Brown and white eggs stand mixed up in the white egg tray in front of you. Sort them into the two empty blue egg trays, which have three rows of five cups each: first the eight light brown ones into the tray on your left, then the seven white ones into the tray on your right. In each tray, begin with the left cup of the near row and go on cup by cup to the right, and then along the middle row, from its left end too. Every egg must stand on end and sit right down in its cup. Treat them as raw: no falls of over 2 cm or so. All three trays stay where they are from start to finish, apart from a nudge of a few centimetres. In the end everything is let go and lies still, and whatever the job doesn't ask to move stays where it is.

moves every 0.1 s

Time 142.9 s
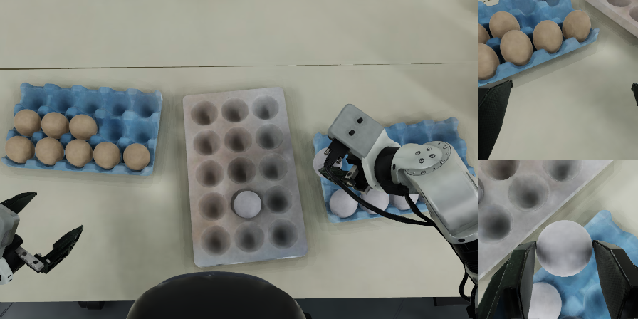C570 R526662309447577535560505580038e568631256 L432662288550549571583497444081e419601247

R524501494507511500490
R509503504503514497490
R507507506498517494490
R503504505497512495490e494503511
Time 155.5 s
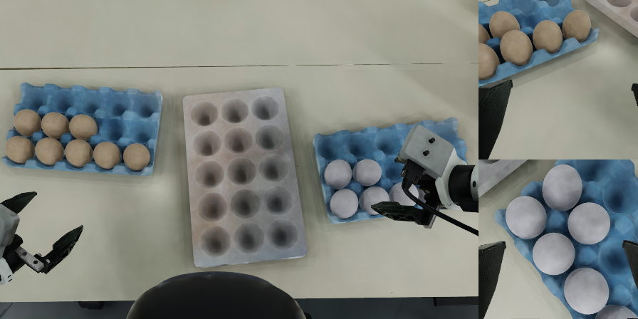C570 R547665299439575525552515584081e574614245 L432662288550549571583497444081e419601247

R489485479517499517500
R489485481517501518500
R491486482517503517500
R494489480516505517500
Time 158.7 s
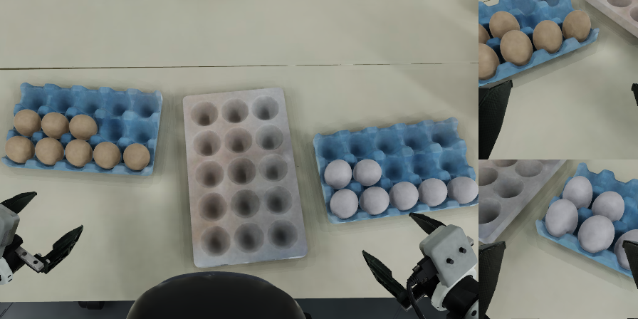C570 R544661281445546570580505559081e570600241 L432662288550549571583497444081e419601247

hold
hold
hold
hold
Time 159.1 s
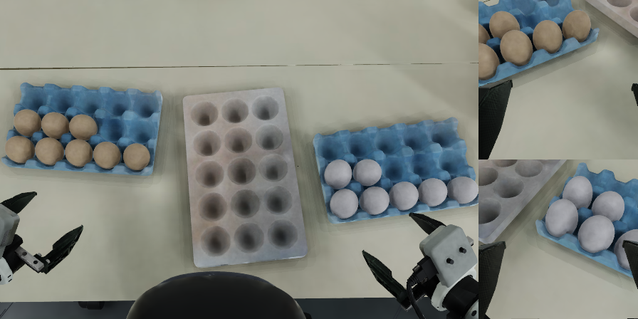C570 R544661281445546570580505559081e570600241 L432662288550549571583497444081e419601247

done
